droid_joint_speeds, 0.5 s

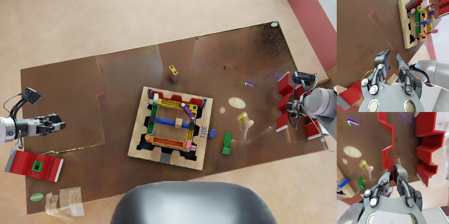R joints 23 -32 -47 -78 27 17 43, 484 -441 101, 24 -1 -97, -13 -99 -2, 3. L joints -24 -3 44 -88 -24 -37 -42, 373 394 177, 30 -64 -71, -36 -76 54, 16. Camera 190 16 1005, 28 1 -96, 4 -100 0

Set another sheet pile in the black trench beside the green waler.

[0.04, -0.03, 0.14, 0.01, 0.35, 0.08, 0.25, 1.00, 0.09, -0.06, 0.02, -0.10, 0.44, -0.20, 0.66, 0.87]
